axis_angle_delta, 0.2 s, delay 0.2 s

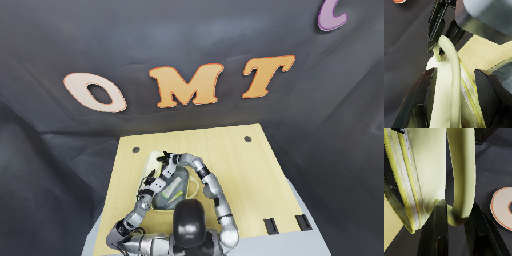R 373 166 331, 28 87 -41, 8 40 91, 13. L 301 166 327, 94 -26 -23, -34 -67 -66, 37. Camera -62 -11 1094, 64 -1 -77, -6 -100 -3

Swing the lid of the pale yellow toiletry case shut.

right position: 0.0 0.0 0.0; rotation: 0.55 0.73 0.40 0.1; gripper: 0.6
left position: -2.9 1.0 0.8; rotation: 0.62 -0.31 0.72 0.2; gripper: 3.8
